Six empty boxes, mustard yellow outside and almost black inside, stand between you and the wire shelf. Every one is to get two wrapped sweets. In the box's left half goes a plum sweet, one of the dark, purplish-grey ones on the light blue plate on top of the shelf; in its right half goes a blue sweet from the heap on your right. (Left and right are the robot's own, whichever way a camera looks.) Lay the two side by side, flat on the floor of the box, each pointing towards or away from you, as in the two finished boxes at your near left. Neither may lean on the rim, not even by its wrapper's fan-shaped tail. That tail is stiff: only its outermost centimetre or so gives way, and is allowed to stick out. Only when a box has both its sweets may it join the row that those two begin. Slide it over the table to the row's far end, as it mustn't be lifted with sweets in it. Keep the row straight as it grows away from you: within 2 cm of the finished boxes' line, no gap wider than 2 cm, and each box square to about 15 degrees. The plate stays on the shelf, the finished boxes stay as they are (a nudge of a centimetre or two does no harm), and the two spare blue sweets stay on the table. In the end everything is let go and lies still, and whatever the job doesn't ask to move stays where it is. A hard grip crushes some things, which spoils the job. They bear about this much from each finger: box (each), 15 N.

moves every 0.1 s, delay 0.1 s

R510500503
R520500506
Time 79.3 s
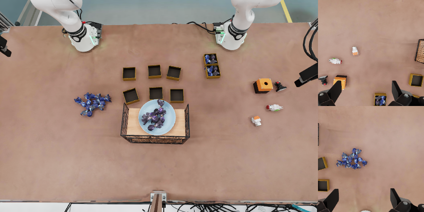C570 R362610334499600500400499493089e363563450 L622621310491600496401491488089e626566431

R534500511500501500494
R545500516500501500494
R545499518500502500494
R543498520
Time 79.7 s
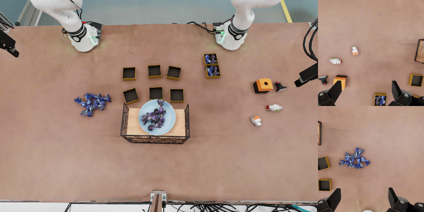C570 R370611335499600501400499492083e364563450 L622621310491600496401491488089e626566431

R539497522
R540500523499502498494
R543504525499502498494
R544514524499502498488
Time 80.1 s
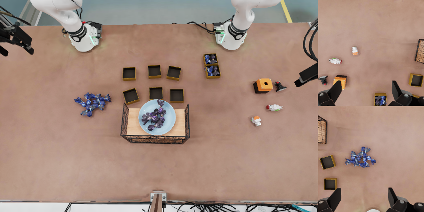C570 R382611338498600501400498492080e365563452 L622621310491600496401491488089e626566431

R543522523499503498494
R539525520499503498495
R533532519499503498494
R529535517499503498494
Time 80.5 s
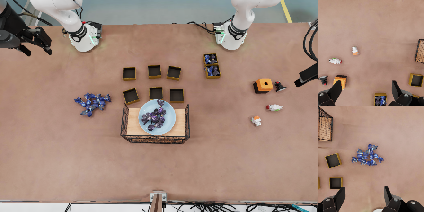C570 R393617342498600502400498493071e366563455 L622621310491600496401491488089e626566431

R527539517499503498494
R520529515498503498500
R518530515498503498495
R517532514498503498495
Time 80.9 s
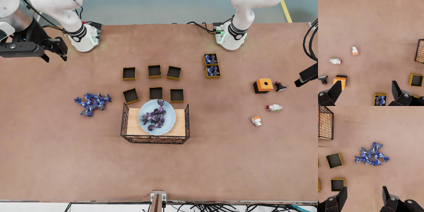C570 R400629344498600502400498493065e367563457 L622621310491600496401491488089e626566431

R518537515498503497495
R515529514498502498500
R514531514499502498495
R513533513498503498495
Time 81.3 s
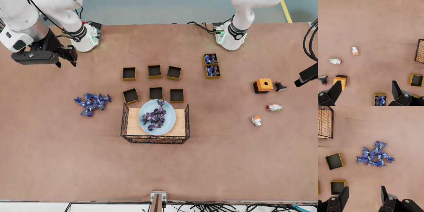C570 R404640346498600502400498494060e367563458 L622621310491600496401491488089e626566431

R514538512498503498495
R512530511498503498500
R512532511499503498495
R513533510499503498495
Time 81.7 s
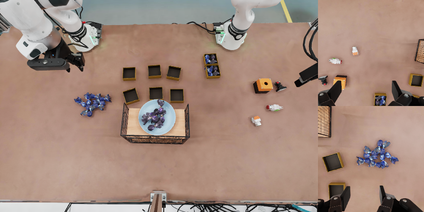C570 R406651347498600501400498495055e367563458 L622621310491600496401491488089e626566431

R515539509499503498500
R514532508499502498500
R515535507500502498495
R516538505500502498495
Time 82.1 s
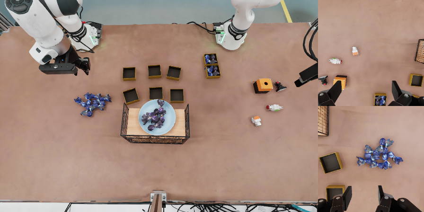C570 R408661349498600500400498495050e368563457 L622621310491600496401491488089e626566431

R517543504500503498495
R515535504501503498500
R515537504501503498496
R516539504501503498500
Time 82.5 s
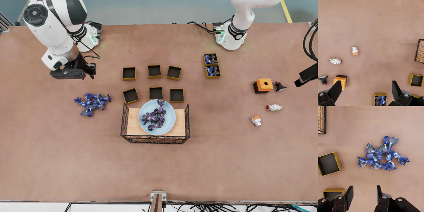C570 R410673350498600500400498496045e369563454 L622621310491600496401491488089e626566431

R517544504500503498500
R515535504
R514535504500502498495
R513532503500502499495
